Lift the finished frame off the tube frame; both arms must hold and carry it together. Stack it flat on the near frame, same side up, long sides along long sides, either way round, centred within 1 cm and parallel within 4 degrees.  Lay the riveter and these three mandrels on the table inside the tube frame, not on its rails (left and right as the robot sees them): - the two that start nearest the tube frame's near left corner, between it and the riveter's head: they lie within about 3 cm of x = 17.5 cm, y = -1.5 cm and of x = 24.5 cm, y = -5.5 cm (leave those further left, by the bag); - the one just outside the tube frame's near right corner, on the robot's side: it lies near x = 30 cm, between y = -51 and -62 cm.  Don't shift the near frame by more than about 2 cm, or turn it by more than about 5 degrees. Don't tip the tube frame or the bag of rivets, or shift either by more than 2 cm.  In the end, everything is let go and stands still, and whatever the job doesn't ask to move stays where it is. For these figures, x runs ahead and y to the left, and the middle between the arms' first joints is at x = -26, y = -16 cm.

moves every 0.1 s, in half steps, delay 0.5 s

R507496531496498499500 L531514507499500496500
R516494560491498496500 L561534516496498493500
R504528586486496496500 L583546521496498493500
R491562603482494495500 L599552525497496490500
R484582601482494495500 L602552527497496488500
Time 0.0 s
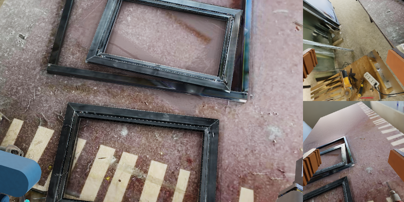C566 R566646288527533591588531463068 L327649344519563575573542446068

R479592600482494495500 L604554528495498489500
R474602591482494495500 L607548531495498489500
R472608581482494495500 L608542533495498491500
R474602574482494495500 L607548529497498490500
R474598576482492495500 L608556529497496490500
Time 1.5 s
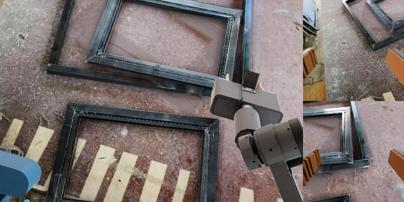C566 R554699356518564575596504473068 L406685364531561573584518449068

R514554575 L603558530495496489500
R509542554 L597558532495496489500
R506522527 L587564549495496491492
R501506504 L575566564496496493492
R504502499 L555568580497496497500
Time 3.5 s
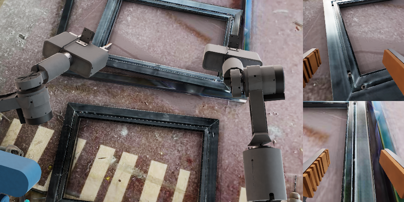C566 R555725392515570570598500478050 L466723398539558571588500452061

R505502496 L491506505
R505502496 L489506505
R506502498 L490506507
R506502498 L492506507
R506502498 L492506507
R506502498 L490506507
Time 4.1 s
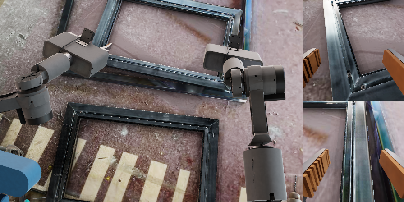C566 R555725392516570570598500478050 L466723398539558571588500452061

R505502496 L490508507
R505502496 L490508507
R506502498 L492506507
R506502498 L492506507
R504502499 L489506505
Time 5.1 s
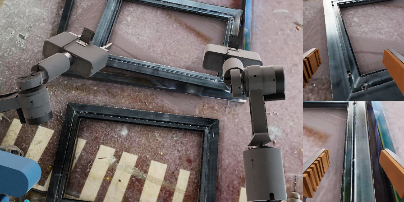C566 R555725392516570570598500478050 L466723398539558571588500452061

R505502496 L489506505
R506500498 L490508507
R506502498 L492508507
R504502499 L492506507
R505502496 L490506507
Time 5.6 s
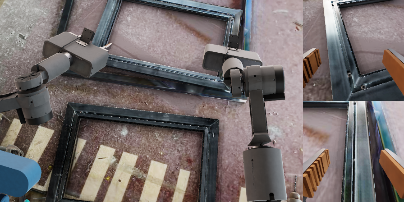C566 R555725392515570570598500478050 L466723398539558571588500452061

R505502496 L489506505
R506502498 L489506505
R506502498 L492506507
R506502498 L492506507
R506502498 L492506507
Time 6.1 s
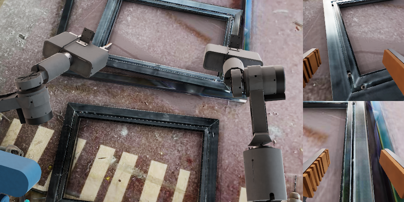C566 R555725392516570570598500478050 L466723398539558571588500452061

R505502496 L490506507
R503502497 L489506505
R504502499 L490506507
R506502498 L492508507
R505502496 L492508507
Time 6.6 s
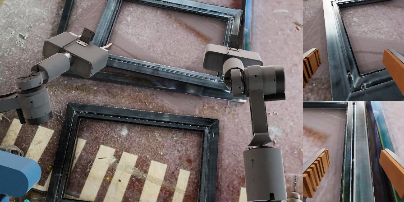C566 R556725392516570570598500478050 L466723398539558571588500452061

R505502496 L492506507
R506502498 L490506507
R506502498 L489506505
R504502499 L489506505
R506502498 L492506507
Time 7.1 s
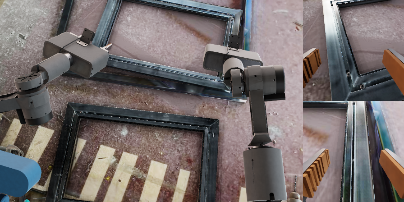C566 R555725392516570570598500478050 L466723398539558571588500452061

R505502496 L492506507
R505502496 L492506507
R506502498 L492506507
R506502498 L489506505
R506502498 L489506505
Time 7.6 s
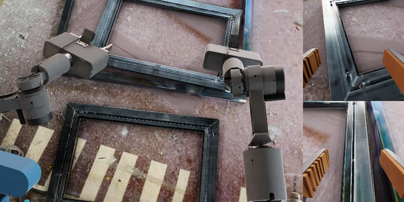C566 R555725392516570570598500478050 L466723397540558571587500451061

R506502498 L492506507
R503502497 L492506507
R505502496 L490506507
R506502498 L490508507
R504502499 L492508507
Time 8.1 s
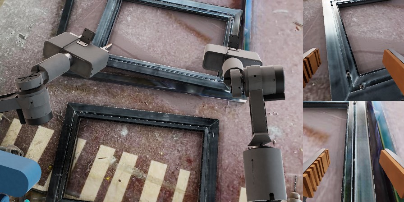C566 R555725392516570570598500478050 L466723397540558571587500451061

R504500499 L492506507
R506500498 L490506507
R505502496 L489506505
R505502496 L489506505
R506502498 L490506507
R506502498 L492506507
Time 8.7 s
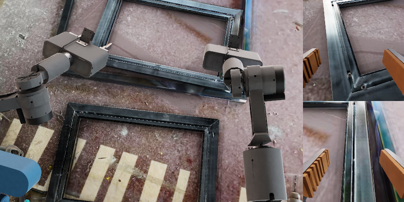C566 R555725392516570570598500478050 L466723398539558571588500452061

R506502498 L492506507
R506502498 L490506507
R505502496 L492506507
R505502496 L492508507
R506502498 L489508505
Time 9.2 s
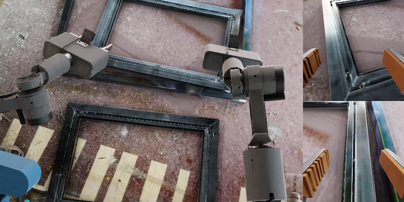C566 R555725392516570570598500478050 L466723397540558571587500451061

R504502499 L489506505
R505502496 L492506507
R506502498 L490506507
R504502499 L492506507
R505502496 L492506507
R505502496 L489506505
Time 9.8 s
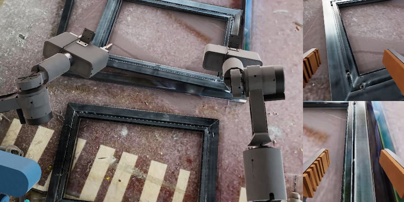C566 R555725392516570570598500478050 L466723397540558571587500451061

R506502498 L490506507
R506502498 L490506507
R504502499 L492506507
R506502498 L492506507
R505502496 L491508505
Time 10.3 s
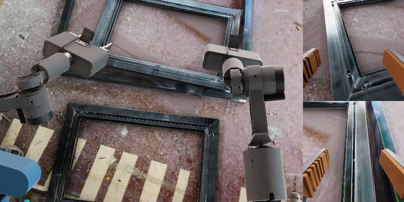C566 R555725392515570570598500478050 L466723398539558571588500452061

R505502496 L489508505
R506502498 L490506507
R506502498 L492506507
R506502498 L492506507
R506502498 L492506507
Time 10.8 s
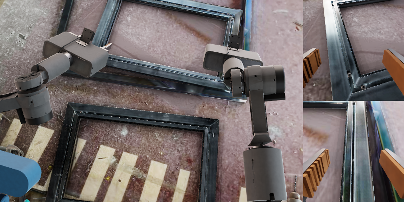C566 R555725392516570570598500478050 L466723398539558571588500452061

R503502497 L489506505
R505502496 L489506505
R506502498 L490506507
R506502498 L492506507
R504502499 L492508507
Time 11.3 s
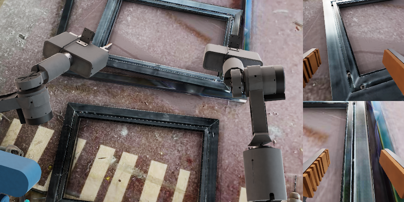C566 R555725392516570570598500478050 L466723398539558571588500452061

R506502498 L492508507
R505502496 L490506507
R505502496 L489506505
R506502498 L489506505
R506502498 L492506507
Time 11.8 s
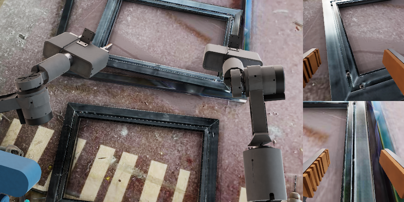C566 R555725392516570570598500478050 L466723397540558571588500452061

R506502498 L492506507
R503502497 L492506507
R503502497 L490506507
R506502498 L489508505
R506502498 L490508507
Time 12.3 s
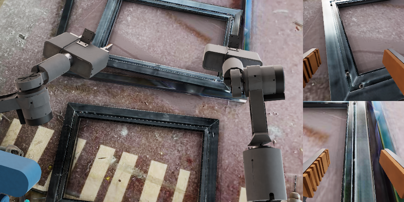C566 R555725392516570570598500478050 L466723397540558571587500451061

R506502498 L492506507
R506500498 L491506505
R505500496 L490506507
R505502496 L490506507
R506502498 L491506505
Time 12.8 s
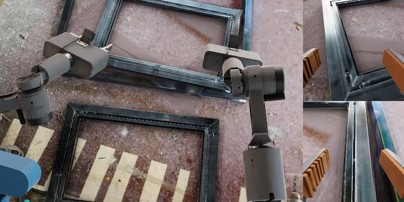C566 R555725392515570570598500478050 L466723397540558571587500451061

R506502498 L492506507
R504502499 L490506507
R506502498 L490506507
R505502496 L492508507
R505502496 L492508507
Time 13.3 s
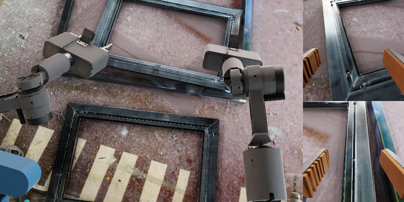C566 R555725392516570570598500478050 L466723397540558571588500452061

R506502498 L489506505
R504502499 L489506505
R503502497 L492506507
R505502496 L492506507
R506502498 L492506507
R506502498 L490506507
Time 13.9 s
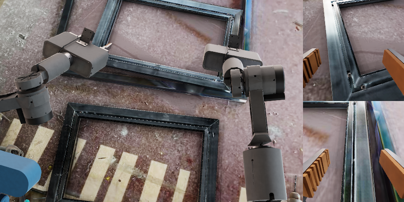C566 R555725392516570570598500478050 L466723398539558571588500452061

R506502498 L489506505
R506502498 L490506507
R505502496 L492508507
R505502496 L491508505
R506502498 L490506507
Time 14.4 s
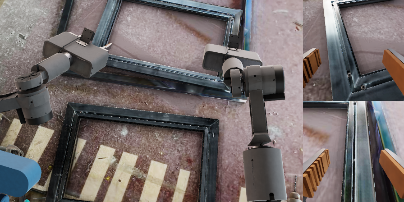C566 R555725392515570570598500478050 L466723398539558571588500452061

R506502498 L490506507
R506502498 L492506507
R504502499 L492506507
R505502496 L490506507
R505502496 L490506507
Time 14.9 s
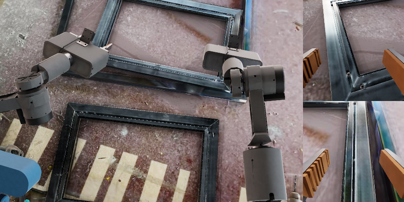C566 R555725392515570570598500478050 L466723397540558571588500452061

R506502498 L491506505
R506502498 L491506505
R506502498 L490506507
R506502498 L490508507
R505502496 L492508507
R505502496 L492506507
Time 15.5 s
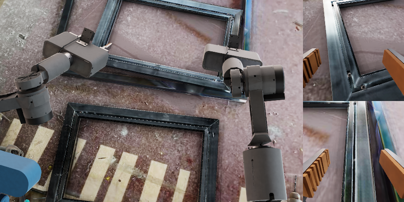C566 R555725392515570570598500478050 L466723398539558571588500452061

R506502498 L489506505
R506502498 L489506505
R504502499 L490506507
R506502498 L492506507
R505502496 L492506507
R505502496 L490506507
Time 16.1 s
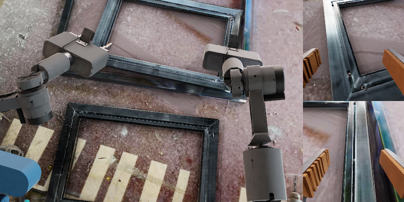C566 R555725392515570570598500478050 L466723398539558571588500452061

R506502498 L490506507
R506502498 L492506507
R506502498 L492508507
R506502498 L489508505
R505502496 L489506505
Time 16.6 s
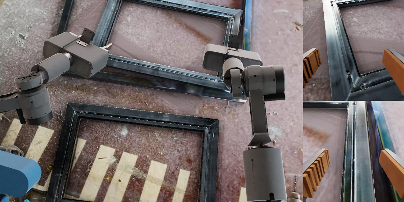C566 R555725392515570570598500478050 L466723398539558571588500452061

R505502496 L492506507
R506502498 L490506507
R506502498 L490506507
R503502497 L492506507
R504502499 L491506505
R506502498 L489508505
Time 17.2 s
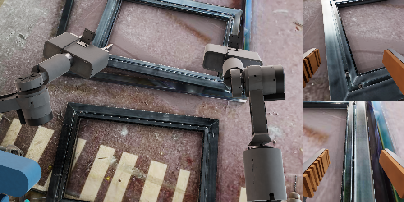C566 R555725392516570570598500478050 L466723397540558571587500451061

R505502496 L490508507
R505502496 L492506507
R506502498 L492506507
R506502498 L490506507
R506502498 L490506507
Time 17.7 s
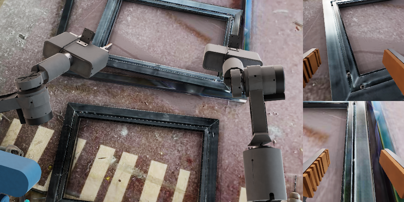C566 R555725392516570570598500478050 L466723397540558571587500452061

R506500498 L492506507
R506502498 L492506507
R505502496 L489506505
R505502496 L489506505
R506502498 L490506507
R506502498 L492506507
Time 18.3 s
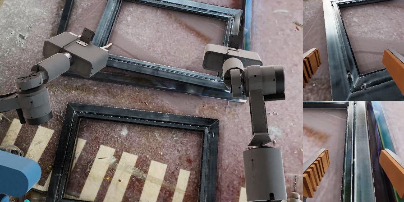C566 R555725392516570570598500478050 L466723398539558571588500452061

R504502499 L492506507
R506502498 L490508507
R505502496 L490508507
R505502496 L492506507
R506502498 L491506505
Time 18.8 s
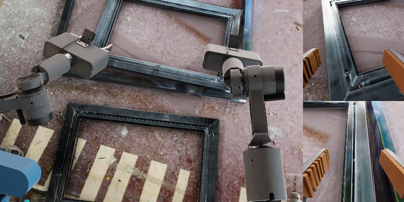C566 R555725392516570570598500478050 L466723397540558571587500451061

R506502498 L489506505
R506502498 L490506507
R505502496 L490506507
R503502497 L492506507
R504502499 L492506507
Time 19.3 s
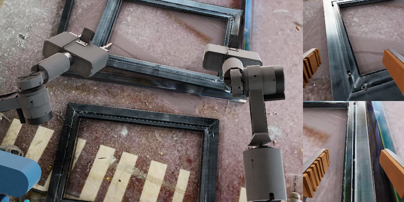C566 R555725392515570570598500478050 L466723398539558571588500452061

R506502498 L491506505
R506502498 L490506507
R506502498 L490508507
R505502496 L490508507
R505502496 L492506507
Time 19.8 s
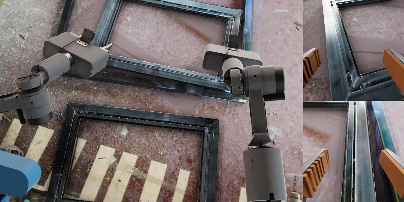C566 R555725392515570570598500478050 L466723398539558571588500452061

R504502499 L492506507
R506502498 L491506505
R505502496 L489506505
R506502498 L490506507
R504502499 L490506507
R503502497 L492506507
R505502496 L491506505
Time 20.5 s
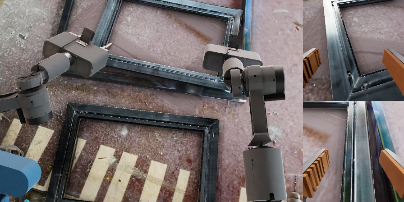C566 R555725392516570570598500478050 L466723398539558571588500452061

R506502498 L491506505
R506502498 L490506507
R504502499 L490506507
R506502498 L490506507
R505502496 L492508507
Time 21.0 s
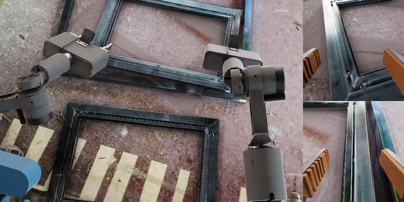C566 R555725392515570570598500478050 L466723397540558571588500452061

R505500496 L492508507
R506502498 L491506505
R506502498 L490506507
R506502498 L490506507
R506502498 L492506507
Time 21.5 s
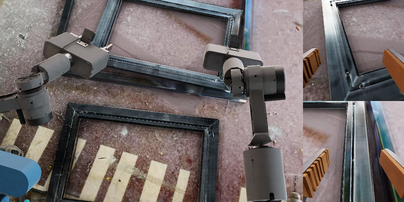C566 R555725392516570570598500478050 L466723397540558571587500451061

R505502496 L492508507
R505502496 L489508505
R506502498 L489506505
R504502499 L490506507
R504502499 L492506507
R506502498 L492506507
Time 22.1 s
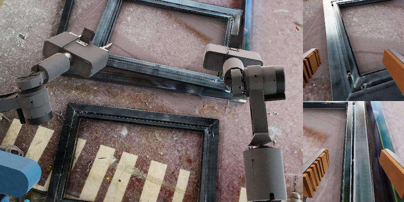C566 R555725392516570570598500478050 L466723398539558571588500452061

R505502496 L490506507
R505502496 L490506507
R506502498 L490506507
R506502498 L492506507
R505502496 L491506505
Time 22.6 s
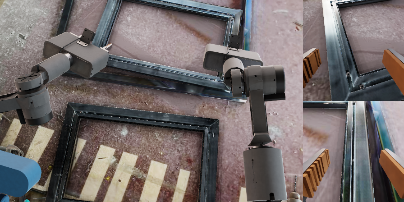C566 R555725392516570570598500478050 L466723397540558571588500452061

R506502498 L489508505
R504502499 L490508507
R503502497 L492506507
R505502496 L492506507
R506502498 L490506507
R506502498 L489506505
R506502498 L490506507
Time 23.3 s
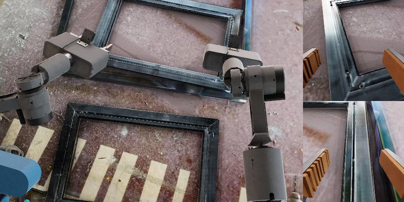C566 R555725392516570570598500478050 L466723397540558571587500451061

R506502498 L492506507
R505502496 L491506505
R505502496 L492506507
R506502498 L490506507
R506500498 L490506507
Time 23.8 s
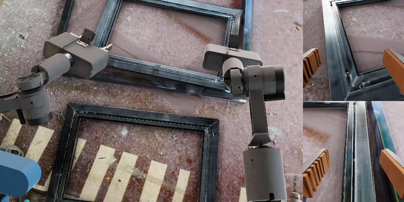C566 R555725392516570570598500478050 L466723397540558571587500451061

R504502499 L490506507
R506502498 L491508505
R505502496 L492506507
R505502496 L492506507
R506502498 L491506505
R506502498 L490506507
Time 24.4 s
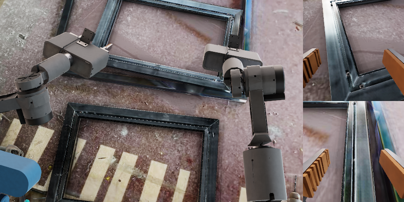C566 R555725392516570570598500478050 L466723397540558571587500452061

R506502498 L490506507
R506502498 L492506507
R503502497 L492506507
R503502497 L489508505
R506502498 L489508505
R506502498 L492506507
R505502496 L492506507
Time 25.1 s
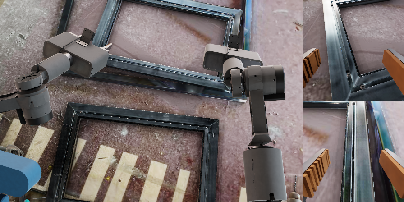C566 R555725392516570570598500478050 L466723398539558571588500452060

R506502498 L491506505
R504502499 L490506507
R505502496 L490506507
R506502498 L492506507
R506502498 L492506507
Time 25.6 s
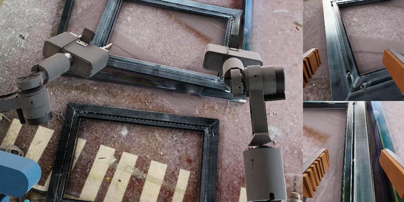C566 R555725392516570570598500478050 L466723398539558571588500452060

R506502498 L489506505
R506502498 L489506505
R505502496 L492506507
R505502496 L492508507
R506502498 L490506507
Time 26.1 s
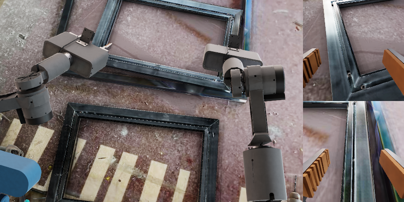C566 R555725392516570570598500478050 L466723398539558571588500452060

R506502498 L490506507
R503502497 L492506507
R503502497 L491506505
R506502498 L490506507
R506502498 L490508507
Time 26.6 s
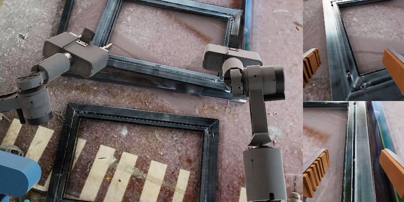C566 R555725392515570570598500478050 L466723398539558571588500452060

R506502498 L491506505
R506502498 L490506507
R505502496 L490506507
R505502496 L492506507
R506502498 L492506507
R506502498 L491506505
